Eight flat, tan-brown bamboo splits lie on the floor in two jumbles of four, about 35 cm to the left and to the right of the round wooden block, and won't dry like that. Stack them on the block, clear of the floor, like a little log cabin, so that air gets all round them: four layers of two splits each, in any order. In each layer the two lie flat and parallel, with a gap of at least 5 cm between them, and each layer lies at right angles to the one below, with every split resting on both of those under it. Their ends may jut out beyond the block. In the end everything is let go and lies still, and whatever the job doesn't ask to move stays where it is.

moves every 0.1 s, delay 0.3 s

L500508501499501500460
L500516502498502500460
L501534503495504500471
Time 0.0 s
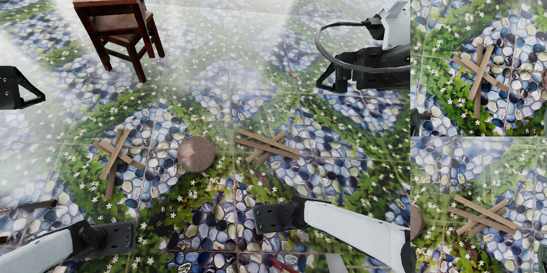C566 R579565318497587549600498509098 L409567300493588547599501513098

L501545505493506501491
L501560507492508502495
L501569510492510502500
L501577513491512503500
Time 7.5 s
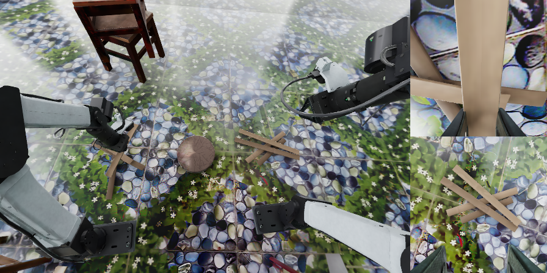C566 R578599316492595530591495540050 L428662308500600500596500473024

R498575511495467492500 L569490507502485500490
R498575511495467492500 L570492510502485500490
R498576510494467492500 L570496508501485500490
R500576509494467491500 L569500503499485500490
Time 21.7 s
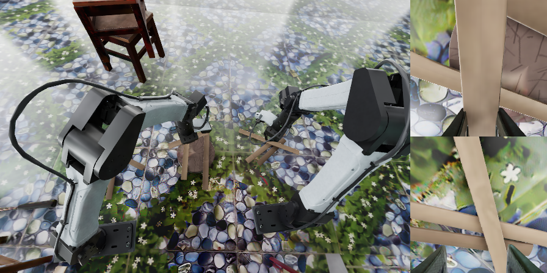C566 R585663328501600499556500583049 L493660321504600502528501404024

R499505504501490502500 L502504499499513503490
R498502503501494502500 L502500501500508502490
R497500501501496502500 L503498501500504501490
R496500500 L503497501
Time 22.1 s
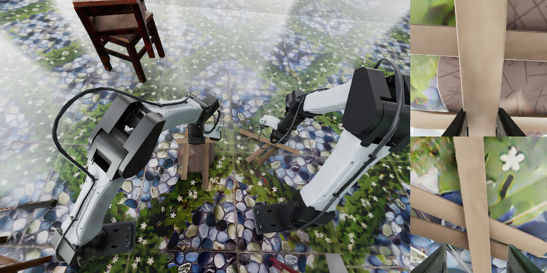C566 R589667329501600498543501590049 L498663321501600500503500400024

R496500499 L503497501
R495500499 L503498500
R496500498 L502498500
R496500498
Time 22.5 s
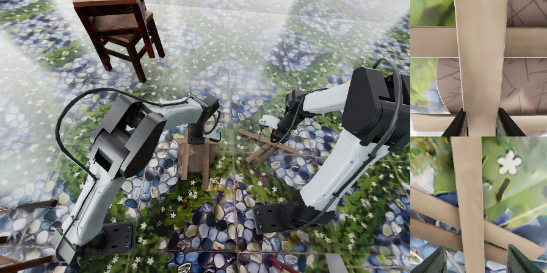C566 R589667329501600499540500592049 L498663321501600500500500400024

R496500498
R497500498
R498500498
R499500498
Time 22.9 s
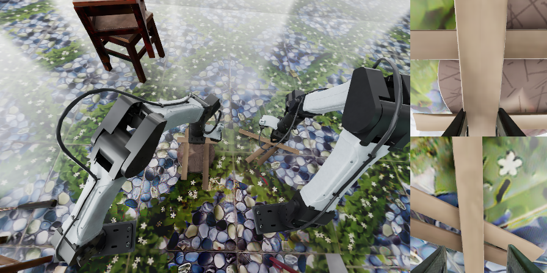C566 R589667329501600499539500592049 L498663321500600500499500400024

R499500498
R499500498
hold
hold
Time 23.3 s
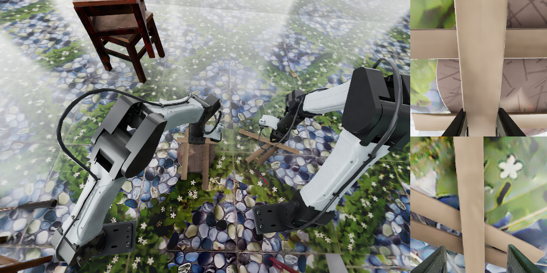C566 R589667329499600499539501592049 L498663321500600500499500400024

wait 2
R500508500499501498500 L500505501
R500515500498500498500 L500509501
R500521500498500497500 L500511501
R500520500498500496500 L500510502
R501516504499500496500 L501508503
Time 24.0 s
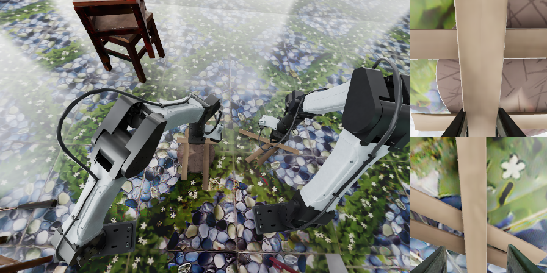C566 R588668329499600499539502592049 L498663320500600500499500400024

R503513506500501496500 L501507503
R504512506501501496500 L500507503
R504512506501502496500 L500507502
R504510507501501496500 L500506502
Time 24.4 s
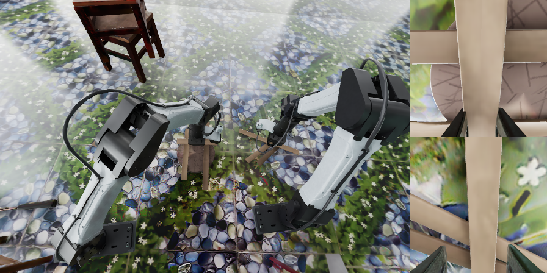C566 R587674327500600495538505592049 L498666320499600499499499400024

R503510506501501497500 L500506502
R503510505501501497500 L499506501
R503507506501501497500 L499506501
R503505506501501497500 L499504501
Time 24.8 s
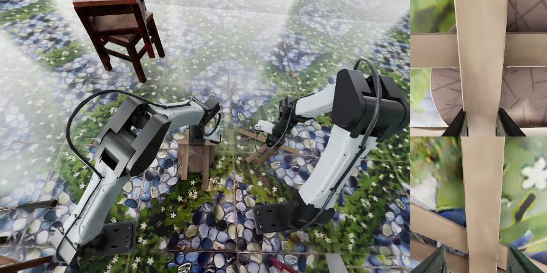C566 R588677327501600495538505592049 L498667321500600500499500400024

R503504505501501497500 L499504501
R503503506501501497500 L499503500
R503503505 L499503500
R502503505 L498503500
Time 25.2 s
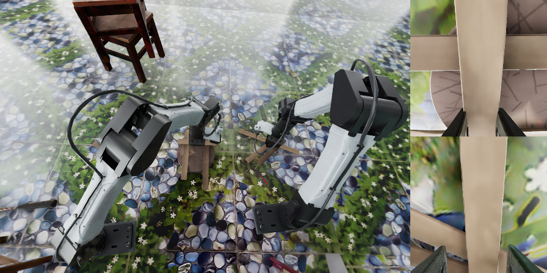C566 R588678327501600495538504592049 L499668321500600500499500400024

R502502504 L498503499
R502501503 L497502498
R501500502 L498502498
R501500501
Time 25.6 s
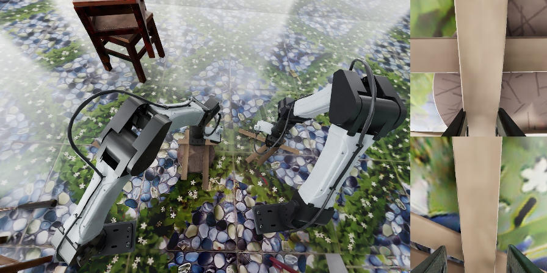C566 R588678328503600495539503592049 L499668321500600501499501400024

hold
hold
hold
R500500499500500501460 L500500500500501500527
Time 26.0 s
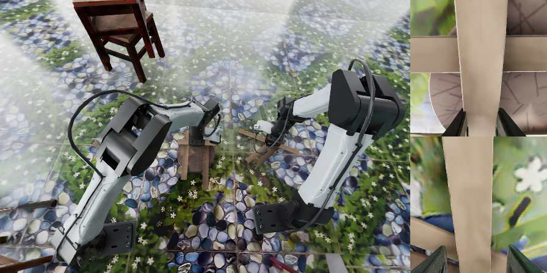C566 R589678329504600496539502592049 L498669321500600500499500400024

R500500499500500501460 L500500500500501500526
R499500499500500501470 L500500500500500500522
R500500499500500501477
R500500499500500501477
R499500499500500501477
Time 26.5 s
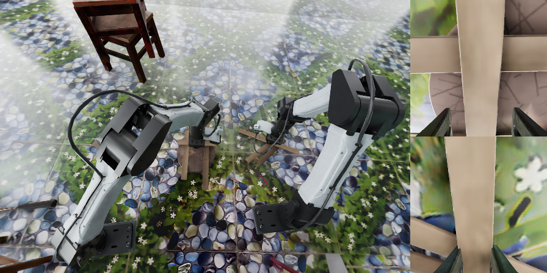C566 R589678329504600496539502592024 L498669321500600500498500400049

R498493500 L500493500
R498486500 L500486500
R498469499 L493474498500496500500
R498452500 L486461497500492500500
R481440496501497500490 L465457492501481499500
R463438489501494501490 L448455494503470498500
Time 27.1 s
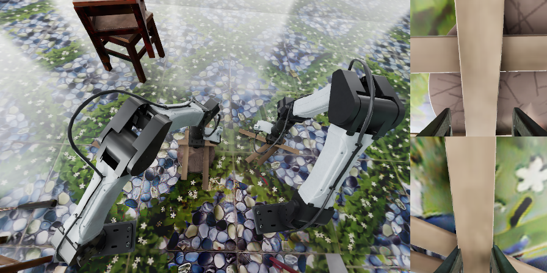C566 R588678328504600495539504592024 L498669320500600500498500400049

R441456476499492501490 L435464495505462497500
R429474466497492502490 L435474499506459496500
R427489463496494502490 L438483499507459496500
R429493466497496502490 L440485499508460495500
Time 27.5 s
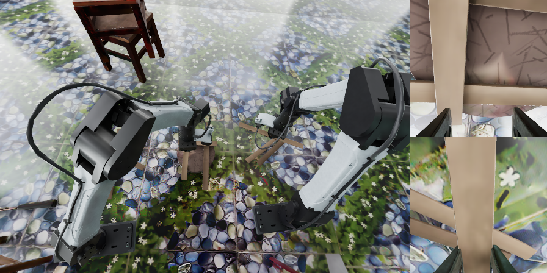C566 R579660329504600500533498594024 L482661313497600495520496402049

R430493472500497501490 L441485500509460495500
R430491474502498502490 L440484501509460496500
R430492475502498502490 L441485503509460496500
R430492475502499502490 L440487501509461496500
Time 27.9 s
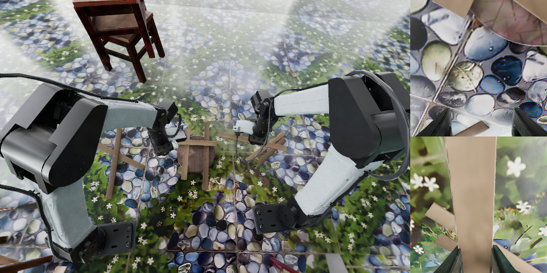C566 R555659318504600496520503598024 L458660306497600494557497418049

R429492477502499502490 L438488499508461497500
R427493479502499502490 L437489498508461497500
R428499478501499502490 L437494498508462497500
R431505475499499501490 L436499497507462498500
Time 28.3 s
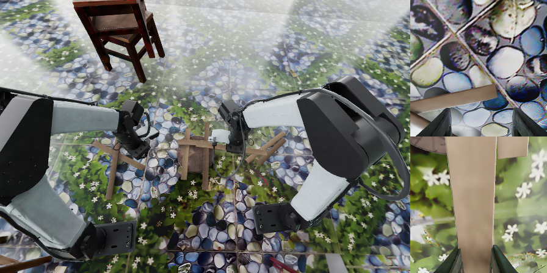C566 R531658309503600499510501599024 L436659302499600497585499448049

R444510478499499500490 L448507500507467498500
R455513482499500500490 L460512503507472499500
R474513489 L479515506505481499500
R487513494499502500490 L491516505504486499500
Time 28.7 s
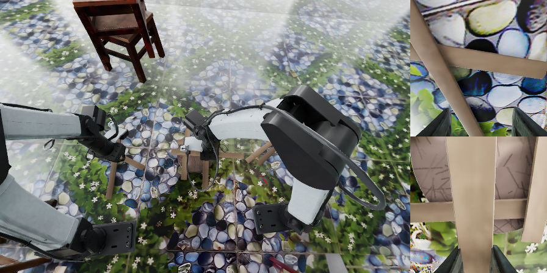C566 R506660302501600501502499600024 L414660298501600499599499486049

R495507500 L498508507504491499500
R495502502 L498501508504494499500
R494498504 L498497508504495499500
R494498503 L498497507503496499500
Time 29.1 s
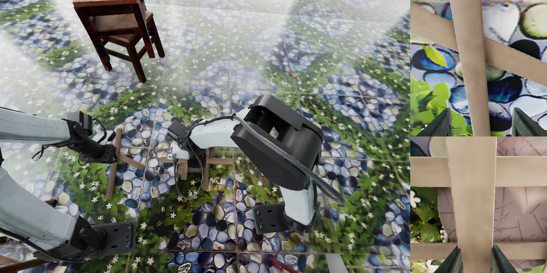C566 R501665298503600499501501600024 L409666297501600501600499501049

R494498503 L498497506503497499500
R494498503 L498497506503497499500
R495498503 L499497506503498499500
R497498502 L499497505
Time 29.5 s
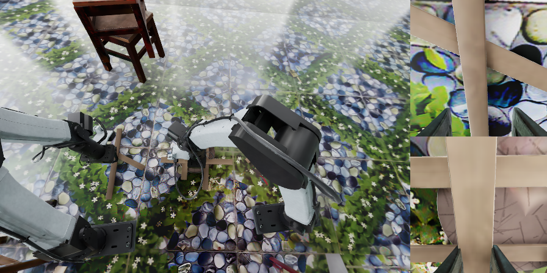C566 R500665298503600499502501600024 L409666298501600502600499503049

L500497504
L499497503
L499497503
L499497502
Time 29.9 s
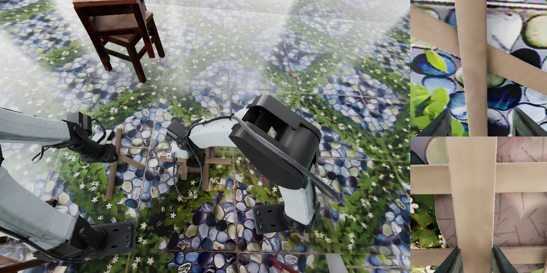C566 R499665299501600500503500600024 L409666298502600503600498505049

L499498502
L499498502
L499498502
L499498502
L499498502
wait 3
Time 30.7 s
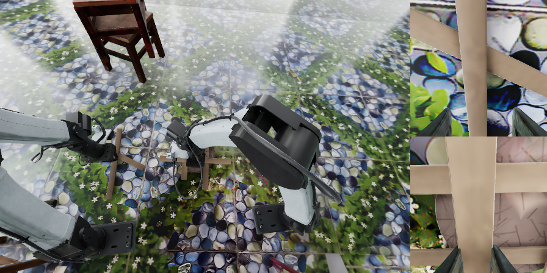C566 R499665299501600499503500600024 L409666299502600504600498505049

R501505501 L499509500500499500500
R501509501 L499516500
R501512501 L498522499499498500500
R502513500 L500524496497498500500
R503513500 L501523494497498500500
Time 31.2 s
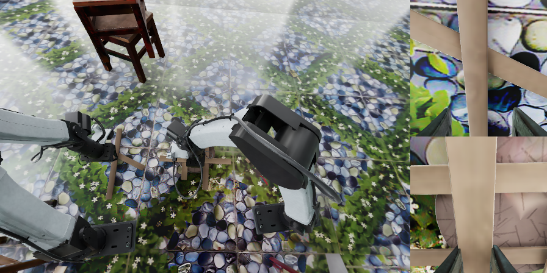C566 R499665299501600500503500600024 L408666300501600506600499505049

R503512500 L500519496
R503511500 L500518497
R504511499 L501519494497499500500
R504510499 L501518493497499500500
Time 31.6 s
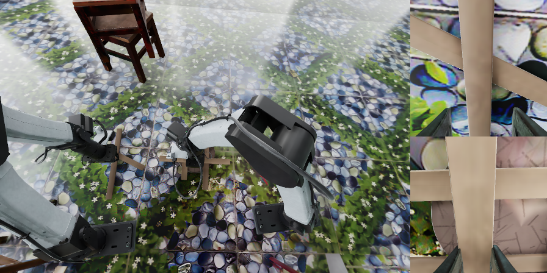C566 R498667299501600500503500600024 L408670300501600506600499506049

R504510499 L501517493497499500500
R505510499 L501516494497499500500
R505509499 L501514493497499500500
R505508498 L501512493497499500500
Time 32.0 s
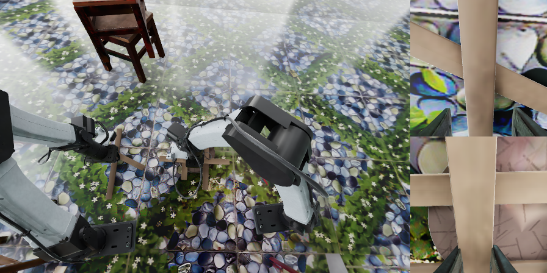C566 R498669299500600500503500600024 L408673301501600507600499506049

R505507498 L501510493497499500500
R505506498 L501510493496499500500
R506506498 L501510492496499500500
R506506498 L501510492496499500500
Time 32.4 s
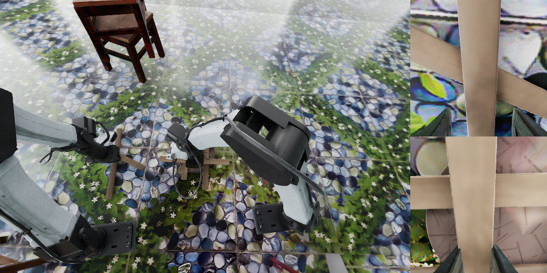C566 R498669299500600500503500600024 L408675301501600507600499506049

R506506498 L501508492497499500500
R505505498 L501504495
R504503498 L500502498
L500501498
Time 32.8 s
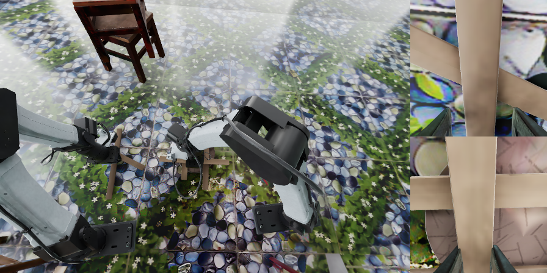C566 R498670299501600500503500600024 L408677300502600505600498507049

L501501497
L501501497
L501501497
L501501497
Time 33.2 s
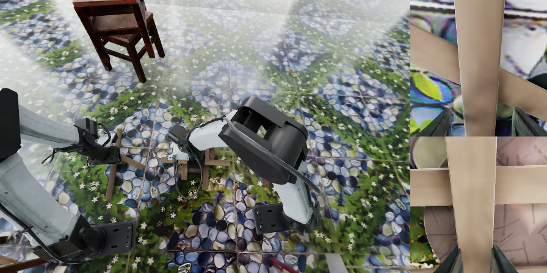C566 R500671299502600499503501600024 L408677300501600505600498507049

L501500498
hold
hold
hold
R500499501500499500527 L500500500499500500460
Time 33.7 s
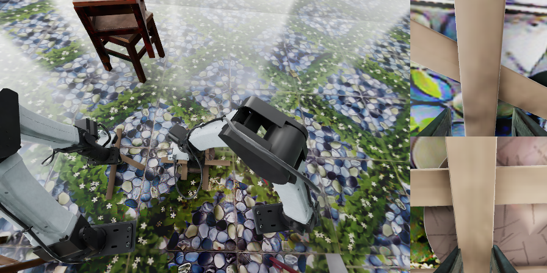C566 R500671299501600499503500600024 L408677299501600505600498508049

R500499501500499500527 L500500500499500500460
R499499501500499500522 L500500500499500500470
L500500500500500499476
L500500500500500499476
L500500500500500499476
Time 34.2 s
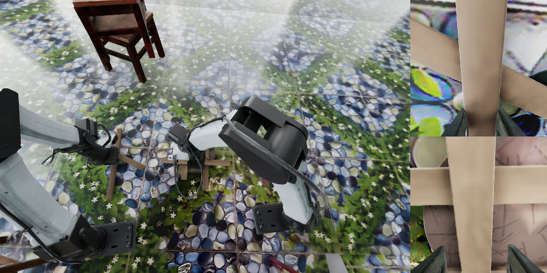C566 R500671299501600499502501600050 L408677299501600504600499508024

R499494500 L500494500
R499489500 L500488500
R501478500501503500500 L500475501
R501466502501505500500 L499462502
R515461506502521501500 L507448507502501501490
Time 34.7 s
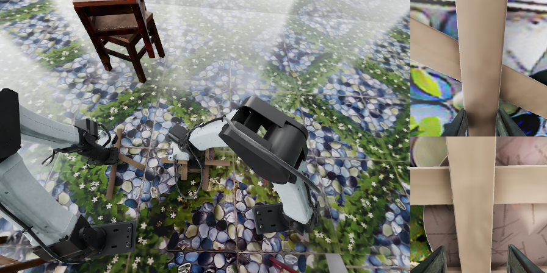C566 R500671299502600499502501600050 L409677298501600503600498508024

R529461509502536501500 L516442509
R546472510501548500500 L534452508
R555483509500554499500 L548464507500502500490
R555491507500555499500 L556479505
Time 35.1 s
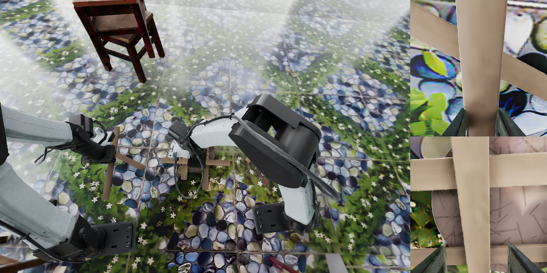C566 R503662300501600500514500599050 L410665299501600504600498507024

R551493508501556500500 L557486506499499500490
R547493512503556502500 L556488510500497501490
R545492515505556502500 L556489514502496501490
R545493515505556502500 L556492514502496501490
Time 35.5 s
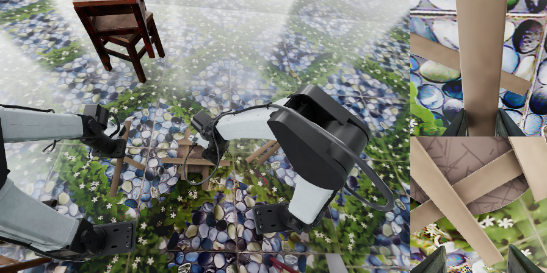C566 R523660302504600496563500578050 L428658300502600501600498501024

R545494515505556502500 L556496511501496501490
R545495515505555502500 L555499509499496502490
R546496515505555501500 L555498509500496502490
R546498516505555501500 L556498510500496501490
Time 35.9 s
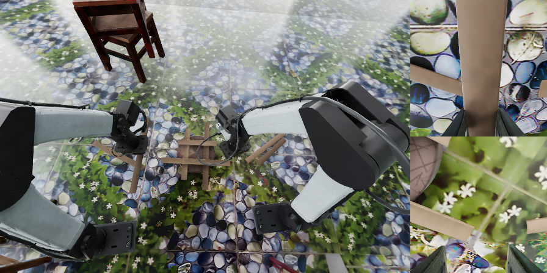C566 R540659305503600496595499532050 L447656304502600502600498498024

R547500516505555500500 L556498509500497501490
R546507515504554500500 L555500508500497501490
R545512514504554500500 L555502507499497502490
R534520511504548499500 L547505505499497502490
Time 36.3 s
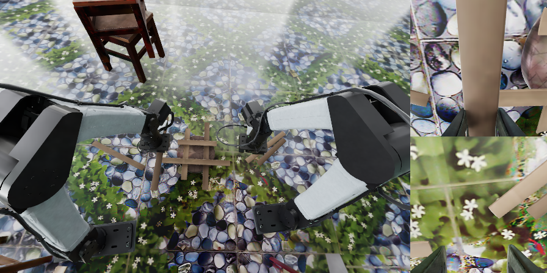C566 R556659308501600496597498476050 L467657307501600501600499497024

R525526506502542499500 L538507504499497502490
R512523504502531499500 L521508502499497502490
R505517505503522499500 L511507501
R502509506503514499500 L504504501
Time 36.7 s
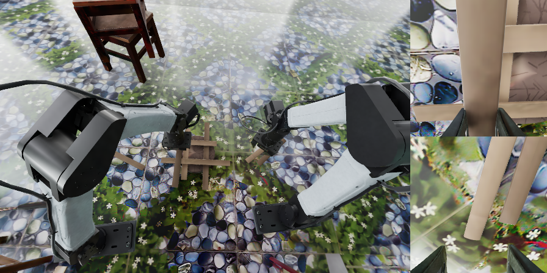C566 R569664311499600497574499432050 L485659310501600501600499497024

R502505505503509499500 L503500501
R503502503502506499500 L503498502
R503502502501505499500 L503498502
R503502500500504499500 L503498503
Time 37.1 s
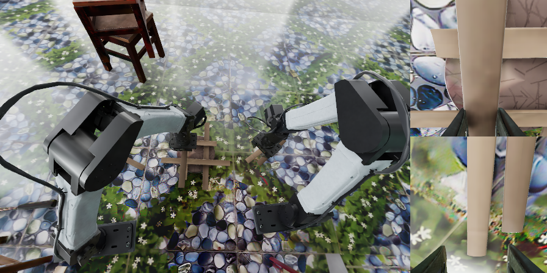C566 R569668312498600499563500422050 L487661309500600499600500499024

R502502500500503498500 L503498503
R502501500 L503498502
hold
R502500499
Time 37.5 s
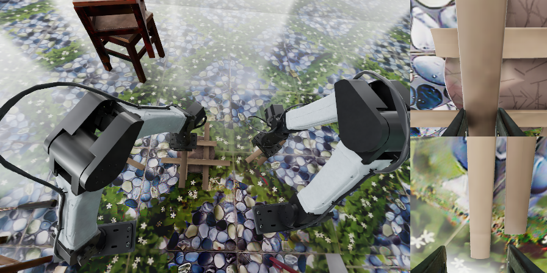C566 R570668312498600499560501420050 L487661310500600499600500499024

hold
hold
hold
hold
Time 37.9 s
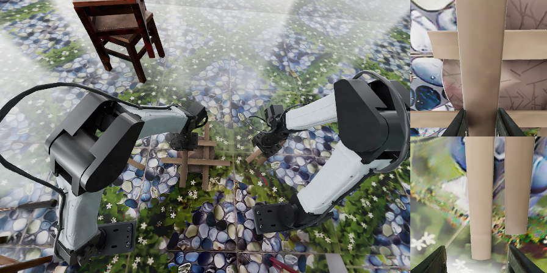C566 R570668312499600500559500419050 L487661310499600500600501499024

hold
hold
hold
R498500499500500501485 L500505500
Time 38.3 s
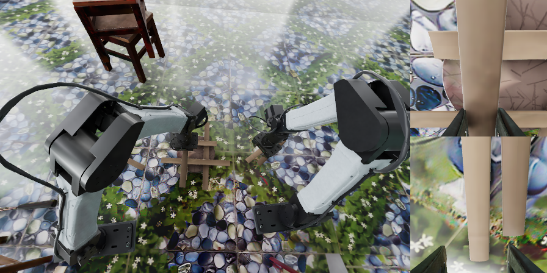C566 R570668312500600499559500419050 L487661310499600500600501499024

R497500497500500501485 L500509500
R495501495500500501492 L500513500
R493502494 L501514501
R491509496 L501513502
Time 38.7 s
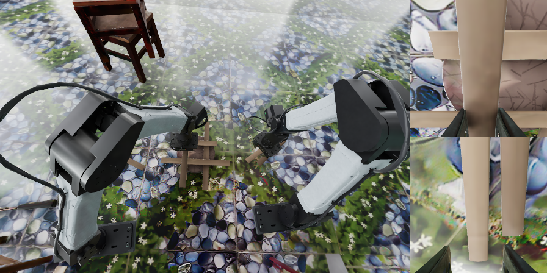C566 R570669311500600499559499419035 L487661310499600500600501499024

R491515498 L502511502
R493514501 L501508502
R496515501 L501506501
R496512504 L501505501
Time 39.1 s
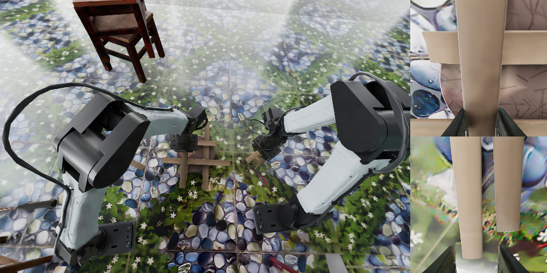C566 R569671309500600498559499419035 L487665310498600499600502499024

R497513504 L500505500
R497512503 L500506499
R497510503 L500505500
R497509503 L499505499
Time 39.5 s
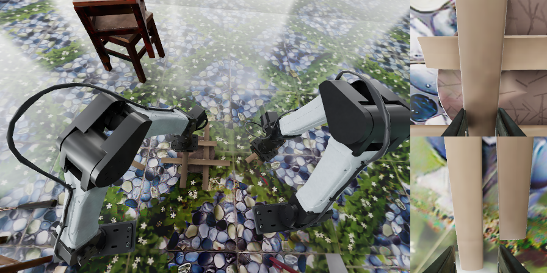C566 R569676308500600498559499419035 L488666310499600500600501499024

R497509503 L499505499
R497509502 L499505499
R497506502 L499505498
R497504503 L498504498
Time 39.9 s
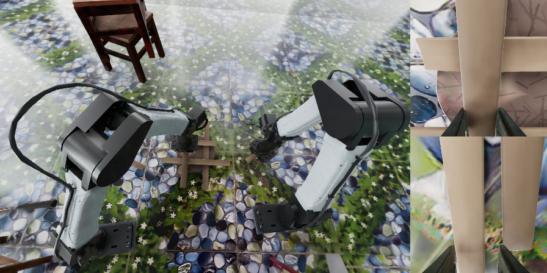C566 R569679308500600499559499419035 L488666310499600500600501499024

R497504502 L499503498
R497504502 L499502498
R497504502 L499502498
R497504502 L499501499
